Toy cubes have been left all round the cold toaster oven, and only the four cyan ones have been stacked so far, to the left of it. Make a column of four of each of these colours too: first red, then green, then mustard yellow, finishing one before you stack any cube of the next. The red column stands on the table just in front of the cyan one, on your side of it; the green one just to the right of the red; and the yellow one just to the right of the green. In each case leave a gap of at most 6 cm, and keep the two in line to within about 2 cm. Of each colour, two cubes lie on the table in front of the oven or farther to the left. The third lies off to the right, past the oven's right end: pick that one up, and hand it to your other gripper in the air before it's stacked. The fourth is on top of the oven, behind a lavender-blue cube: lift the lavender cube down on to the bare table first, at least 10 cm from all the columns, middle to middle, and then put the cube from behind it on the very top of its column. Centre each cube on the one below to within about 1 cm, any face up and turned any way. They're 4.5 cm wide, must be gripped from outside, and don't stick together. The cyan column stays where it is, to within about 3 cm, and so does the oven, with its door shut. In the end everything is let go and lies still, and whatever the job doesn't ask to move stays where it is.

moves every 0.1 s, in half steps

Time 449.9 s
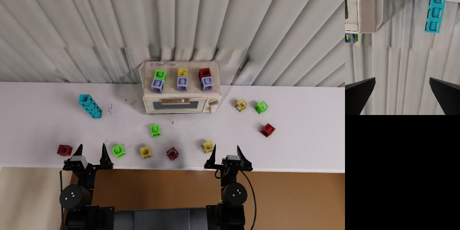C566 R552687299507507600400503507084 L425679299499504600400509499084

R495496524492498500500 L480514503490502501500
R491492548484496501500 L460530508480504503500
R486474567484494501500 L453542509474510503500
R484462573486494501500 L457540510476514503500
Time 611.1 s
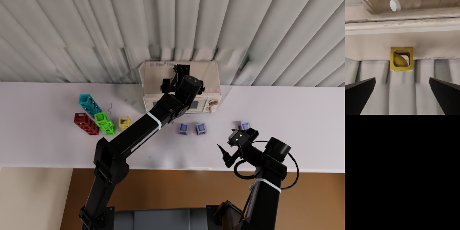C566 R552688308447552567429515431083 L510676368505551586400500506084

hold
hold
hold
L501512516
L502526532
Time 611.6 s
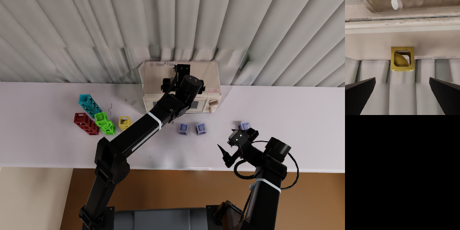C566 R552688308447552567429515431083 L510677370505551586400500506084

L502540544
L501542548
L501536546
L502532542
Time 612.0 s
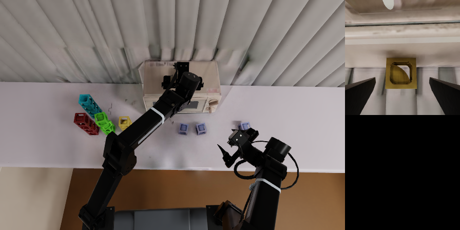C566 R552688308447552567429515431083 L510684379504551586400500504084

L504526532500504500460
L503522524500504500460
L501512514500504500460
L502504508500502500474
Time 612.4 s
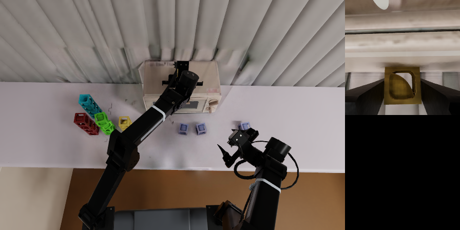C566 R552688308447552567429515431083 L511687382505550586400501505045

L500502504500502500481
L500504502498502502481
L500504500498502502481
hold
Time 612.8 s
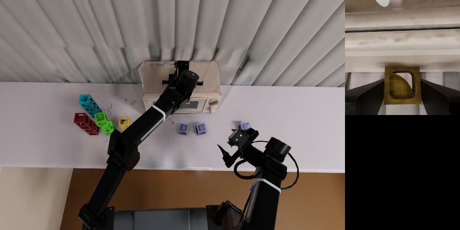C566 R552688308447552567429515431083 L511687382505551586400500506044

L498486492
L499468484
L497452476
L502440472
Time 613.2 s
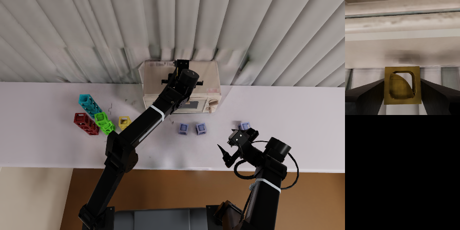C566 R552688308447552567429515431083 L510682380506551586400500507044

L501460482
L498484492
L496496498
L496496498
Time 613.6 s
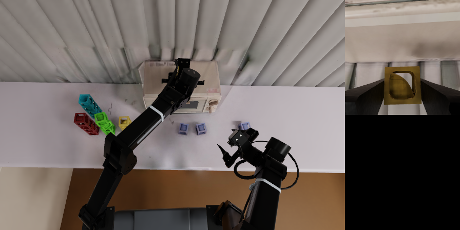C566 R552688308447552567429515431083 L511679378506551586400500507044

L498494500
L498492500
L498492500
hold
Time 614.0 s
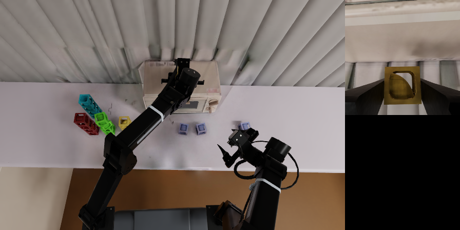C566 R552688308447552567429515431083 L510679378505551586400500506044

hold
L502496500
hold
hold
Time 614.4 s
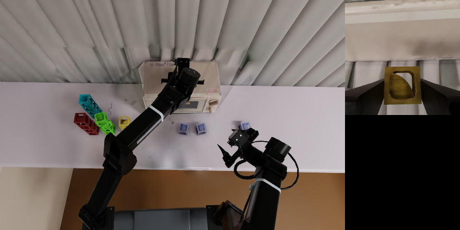C566 R552688308447552567429515431083 L510678378505551586400500506044

hold
hold
L481502483
L464504468
L450494459502498498490
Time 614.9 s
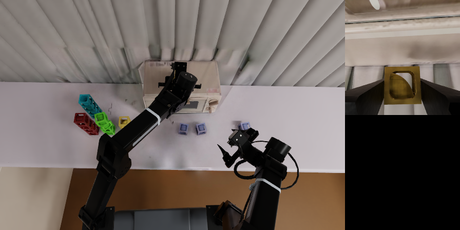C566 R552688308447552567429515431083 L506680373504552585400499506044

L446488459
L444490457
L444494457502498498490
L444496457
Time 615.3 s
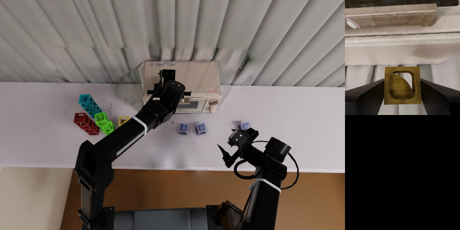C566 R552688308447552567429515431083 L495679364503552585400499504044

L444498457502498498490
L442500459
L442502459502498498490
L442504461
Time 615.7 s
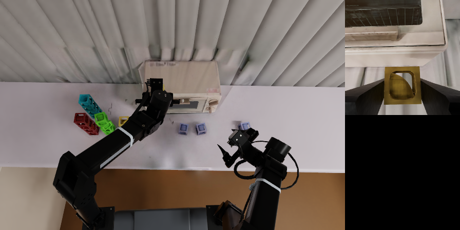C566 R552688308447552567429515431083 L483680355501552586400499502044

L442506463502498500490
L442510463
L440512463
L440514467502500498490
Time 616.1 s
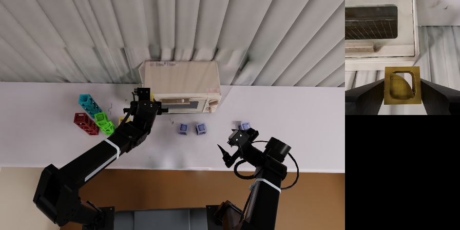C566 R552688308447552567429515431083 L473682348500551586400499501044

L440516469
L442520471
L441520473502500500490
L443522475
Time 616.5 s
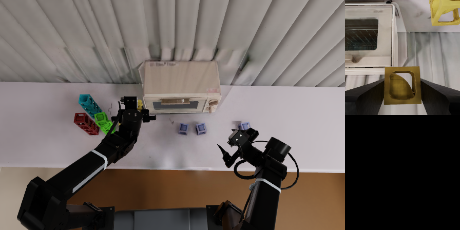C566 R552688308447552567429515431083 L461687342499551586400499499044

L443526477
L449528481502500498490
L455526485
L463522490
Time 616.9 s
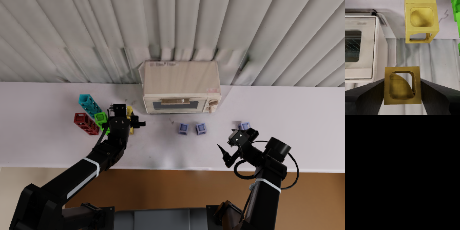C566 R552688308447552567429515431083 L449694337497551586400499497044

L468522492
L476520495502502498490
L480520497
L488520499502500498490
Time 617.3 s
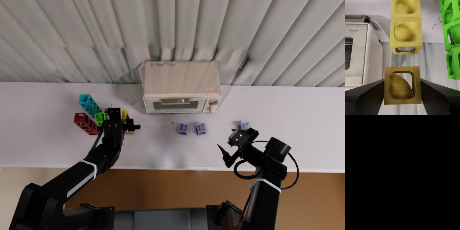C566 R552688308447552567429515431083 L444699336497551586400500496044

L492520500
L496510500
L500508500
L502510502
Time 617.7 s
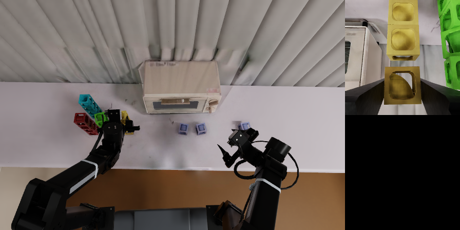C566 R552688308447552567429515431083 L443701336496551586400500495044

L502510500
L502508500
L502510500
L502512500
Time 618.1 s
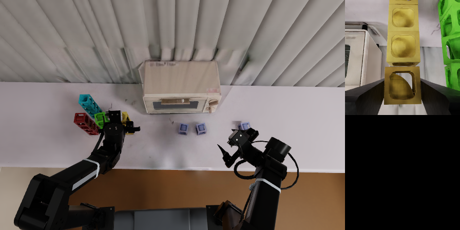C566 R552688308447552567429515431083 L443704336496551586400500495044

L502510500
L502506502
L500502500
hold
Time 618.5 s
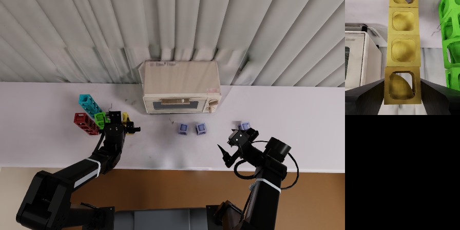C566 R552688308447552567429515431083 L443705336496551586400501495044

hold
hold
hold
hold
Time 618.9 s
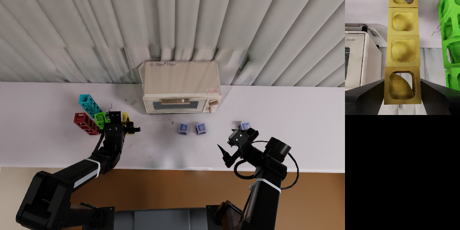C566 R552688308447552567429515431083 L443705336497551586400501496044

hold
hold
L500500500500500500520
L500500500500500500520
